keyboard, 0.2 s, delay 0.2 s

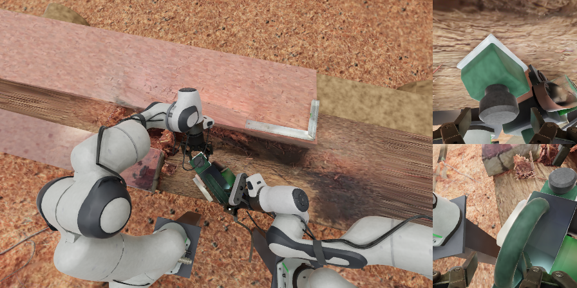R 34 890 -38, -63 78 0, 35 28 90, 60. L -81 948 137, 8 77 -63, 99 -14 -4, 79. Camera 1053, 0 98 22, 100 0 0

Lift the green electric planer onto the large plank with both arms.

R> a5 r2 w1 i3 e5 l5 L> f2 i5 q3 j1 x1
